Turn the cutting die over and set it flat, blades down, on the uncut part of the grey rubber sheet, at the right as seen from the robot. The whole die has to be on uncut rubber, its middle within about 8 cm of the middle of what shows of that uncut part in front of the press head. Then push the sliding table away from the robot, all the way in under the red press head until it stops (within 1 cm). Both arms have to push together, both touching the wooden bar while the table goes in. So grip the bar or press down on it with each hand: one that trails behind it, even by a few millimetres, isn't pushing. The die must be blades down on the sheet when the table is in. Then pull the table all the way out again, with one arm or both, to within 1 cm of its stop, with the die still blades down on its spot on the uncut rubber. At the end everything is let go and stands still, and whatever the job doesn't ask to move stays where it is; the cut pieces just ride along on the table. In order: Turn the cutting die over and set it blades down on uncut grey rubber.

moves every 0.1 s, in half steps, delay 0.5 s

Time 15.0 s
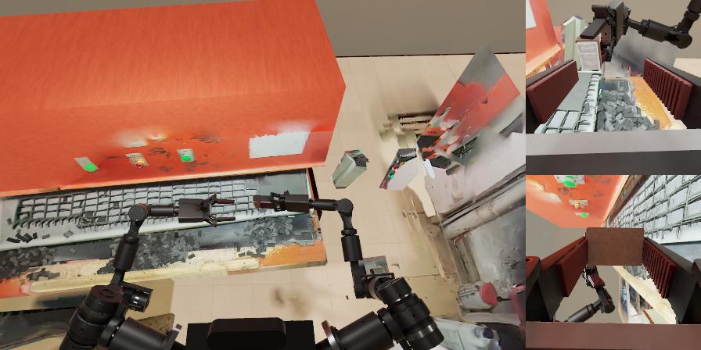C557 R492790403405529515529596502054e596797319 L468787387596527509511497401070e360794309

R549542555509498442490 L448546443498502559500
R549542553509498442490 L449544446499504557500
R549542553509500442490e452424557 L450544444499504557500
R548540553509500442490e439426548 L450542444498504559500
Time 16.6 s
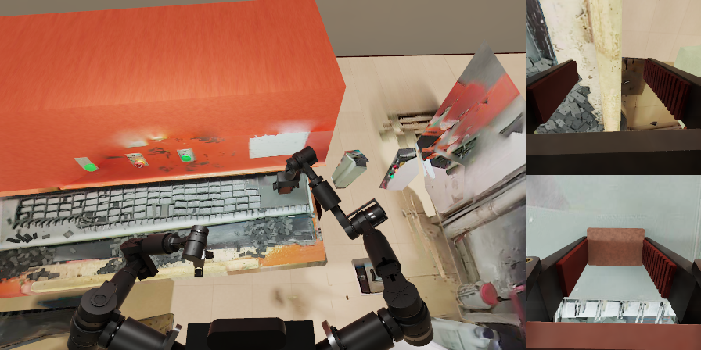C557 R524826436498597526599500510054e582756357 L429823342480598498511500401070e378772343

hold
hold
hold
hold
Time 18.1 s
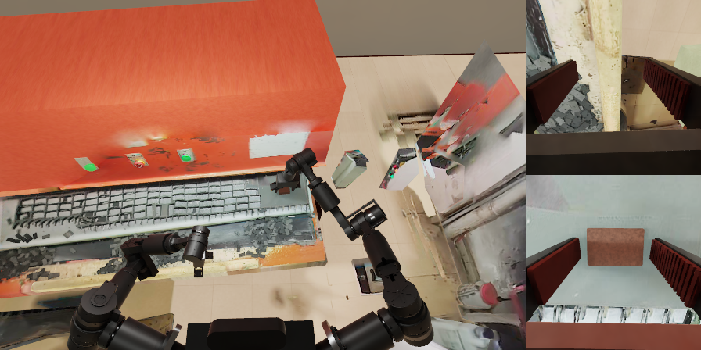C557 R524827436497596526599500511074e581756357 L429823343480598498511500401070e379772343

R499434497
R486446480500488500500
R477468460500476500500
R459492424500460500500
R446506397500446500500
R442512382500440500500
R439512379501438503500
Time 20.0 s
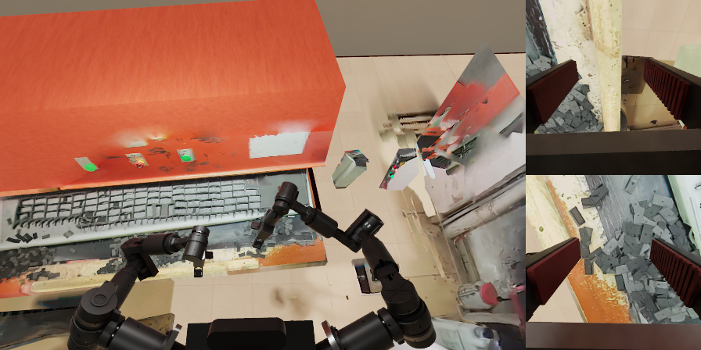C557 R488822366475597504515500599074e583768350 L429823343480598498511500401070e379772343

R500562496 L496550503
R502564496 L496542503
R501544498500500500460e504524482 L496526503499498502460e498516486
R501524498500500500460e500516487 L497514501499498502460e502514487
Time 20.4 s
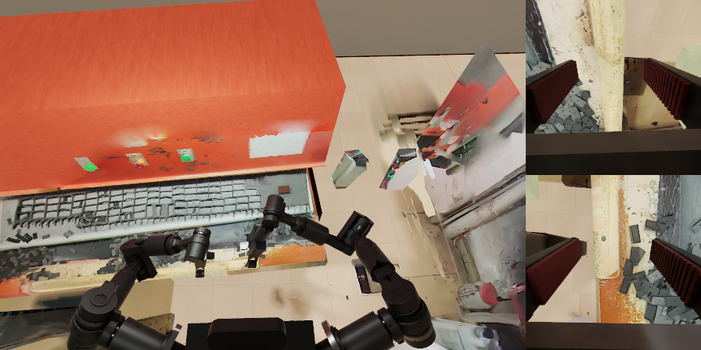C557 R479825351473596498489499599074e578770347 L430828344481598498511500401070e377773341

R499510497498500499460 L501506498500500500460
R499502502500500500460 L501502498500500500460
R499500506502500501464 L498504499500498500464
R499500506502500501464 L499500497500498500464
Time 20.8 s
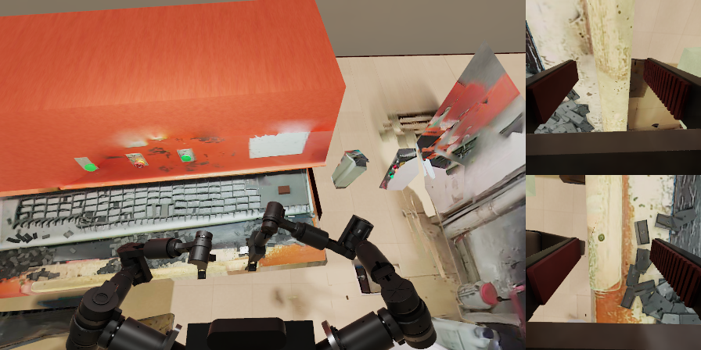C557 R480837351474596498489499599065e579773345 L429837345479598498511501401061e375776339

R500500504500498500464 L501500498501500498464
R500500504
R499502506
R500502504
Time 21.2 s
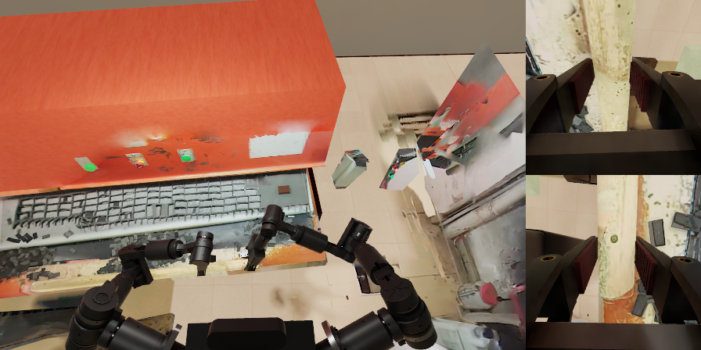C557 R479839348473596495489501599037e579775343 L429837344479598498511500401037e375777338

R500500504
R499500506
R499500506
R500502504
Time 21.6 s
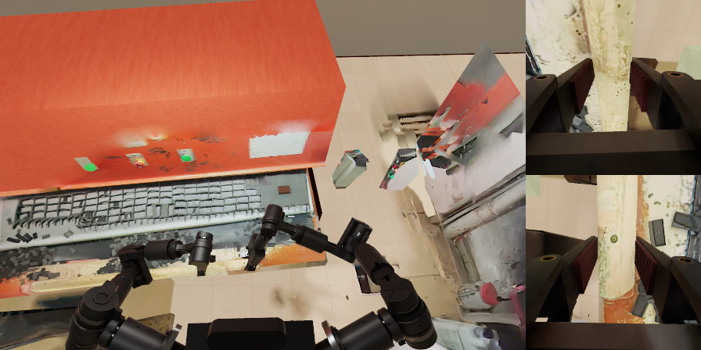C557 R479839348473596495489502599038e579775343 L429837344479598498511500401037e375777338

R500500504
R499500506
R499500506
R500500509 L500500504
R498500513 L499500506
R497500519 L498500513
R498500526 L499500520
R497500534 L497500528
R496500540 L496500531
R494500548 L496500540
R494500553 L495500547e501492507
R493500559 L493502550e503492508
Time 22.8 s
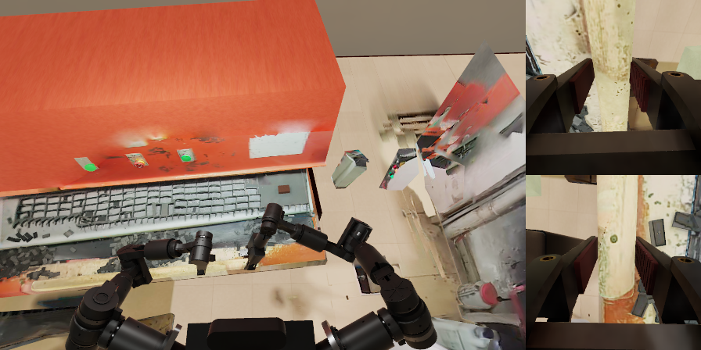C557 R479839350474596494489503599038e579774344 L429837346480598498511500401037e374776339

R492500561 L492502552
R492500561 L493500555
R491500563 L495500555
R491500563 L493500555
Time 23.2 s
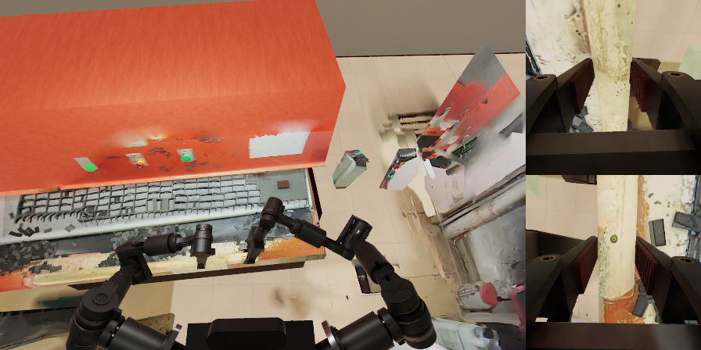C557 R478839358474596494489503599038e577772345 L428837354480598498511500401037e373774340

R492500561 L493500555
R492500556 L495500551
R491500554 L495500547
R492500547 L494500539
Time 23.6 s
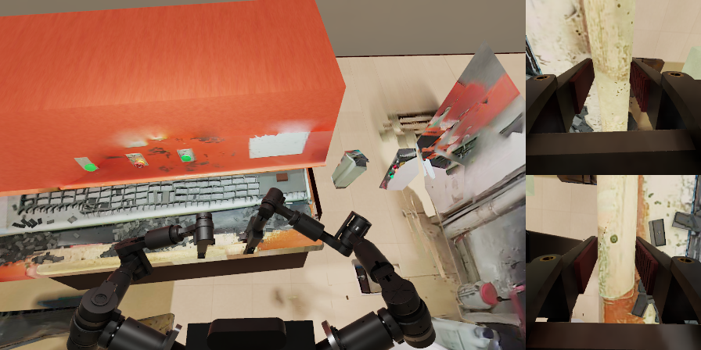C557 R477839369474596494488503599038e574768348 L427837365480598498511500401037e374771343

R494500544 L496498536
R496498536 L497500528
R495500529 L497500521
R497500521 L496500513
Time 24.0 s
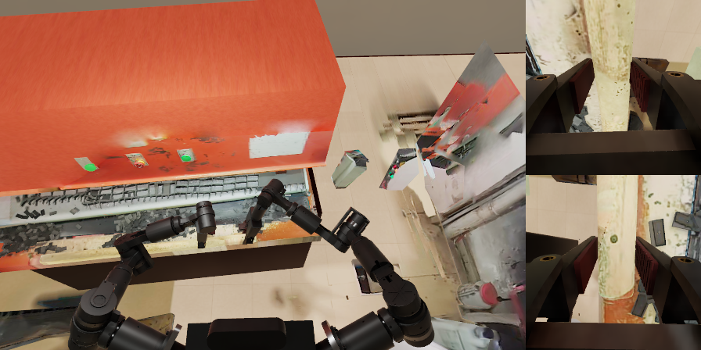C557 R476839380474596495489503599038e571764349 L426837376480598498511501401037e374767346

R497500516 L498500508
R496500512
R497500510 L500500500
R496500509 L498502499
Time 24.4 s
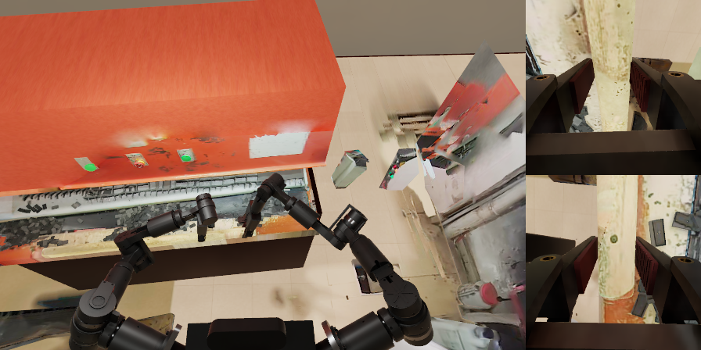C557 R476839386474596495489502599038e568760350 L425837382480598499511501401037e375765347

R496500509
R496500507
R496500509
R496500509
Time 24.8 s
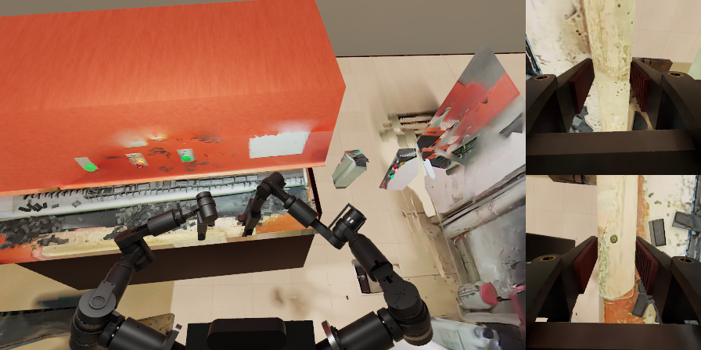C557 R476839387474596494489503599038e567759351 L425837383480598498511500401037e375765348

R496500507
R496500507
R496500509
R496500509
R496500509
R496500509
R496500507
R496500507
R496500507
R496500507
R496500503 L502500496
R497500501 L501500494
R498500495 L503500486
R500498487 L503498481
R501498476 L503498470
R503500468 L502498461
R502500459 L502500452
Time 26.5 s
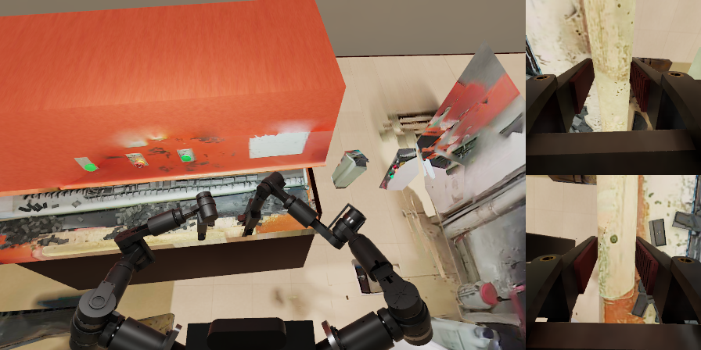C557 R475839387474596495489503599038e567760351 L425837383480598498511500401037e375765348

R503500453 L503498448
R505500449 L505498445
R504500446 L505500440
R505500445 L506500438
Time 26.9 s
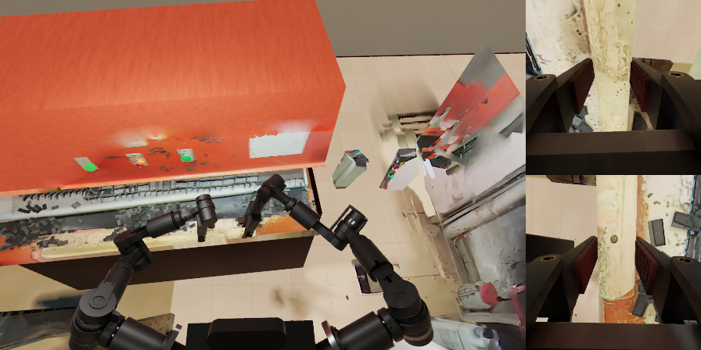C557 R476839383474596496489501599037e570763350 L426837379480598499511502401037e374766346

R506500443 L506500438
R506500443 L506500438
R505500445 L505500440
R506502447 L506500443
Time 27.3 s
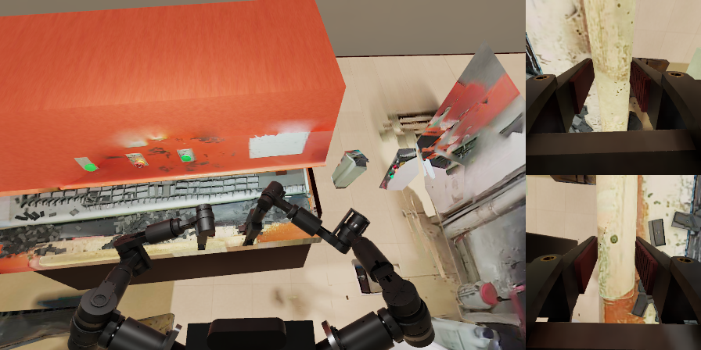C557 R477839373474596496489501599037e574767348 L427837369480598499511502401037e373770344

R507502450e507524481 L507500445
R506500456e504522482 L505498453
R503498462 L505498458
R502500470 L503500466
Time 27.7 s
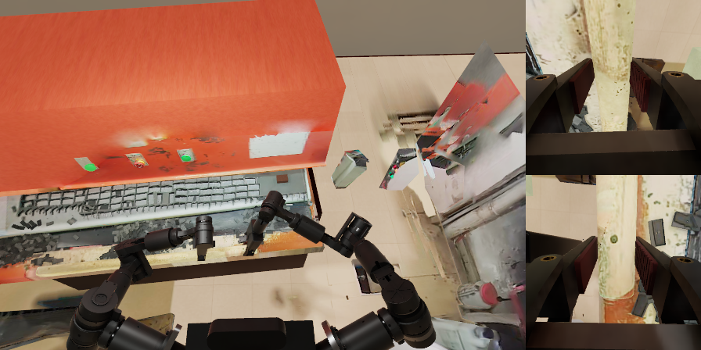C557 R478839361474596496489501599037e577771346 L428837357480598499511502401037e374774341

R501500476 L503500472e511518483
R502500483 L503500481e512516486
R501500489 L503500486
R500500496 L502500492
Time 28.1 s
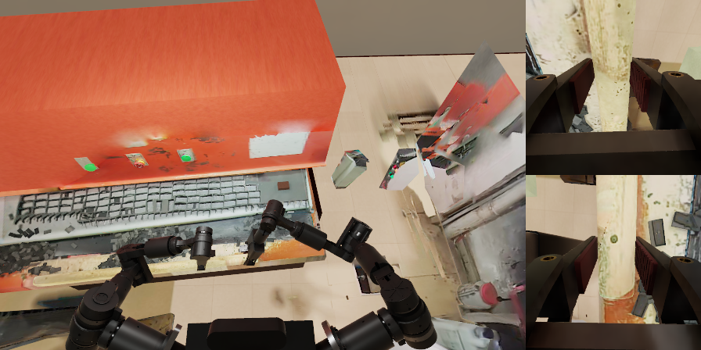C557 R479839352473596496489501599037e578775343 L429837348480598499511501401037e375777338

L501500494
L500498496
L502498496
L502500496
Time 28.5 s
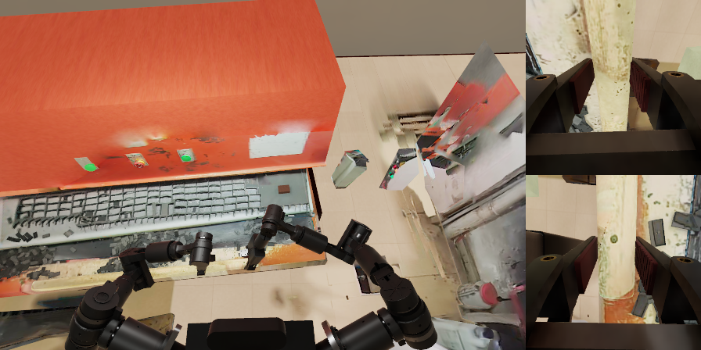C557 R479839349473596496489501599037e579776342 L429837344480598499511501401037e376779336

L502500496
L502500496
L500500496
L500498496
L502498496
hold
hold
L500500496
hold
hold
R501500498500500500522 L502498496500498500522
R501500498502500501522 L502498496500498500522
R500500500500502500521 L502500496498498499521
R500500500498506499508 L501500498498502499508
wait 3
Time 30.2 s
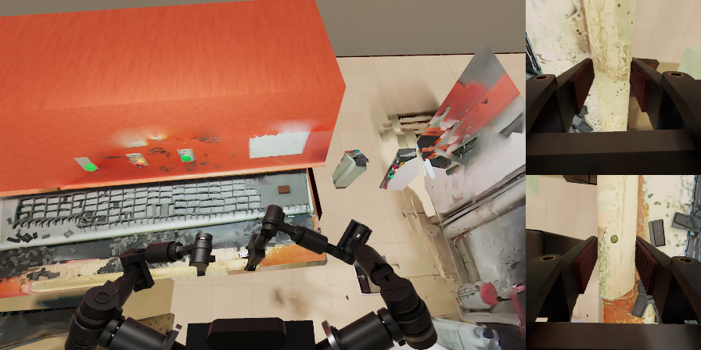C557 R479838348473596496485499599050e579776342 L429837343480598499513502401050e376780335

R500494500 L500494500
R500486500 L500486500
R500460500500502500528 L500460500500500500529
R500434500500502500528 L500436500500500500529
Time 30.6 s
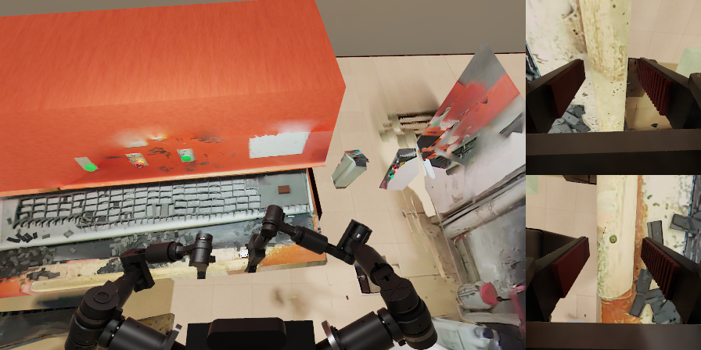C557 R479839349473596496487500599057e579776342 L429837343480598499512501401057e376780335

R497422501502500501522 L504424502500500500521
R497424501502498501506 L504424502500500500505
R499448502 L504448502
R499470502 L504472502
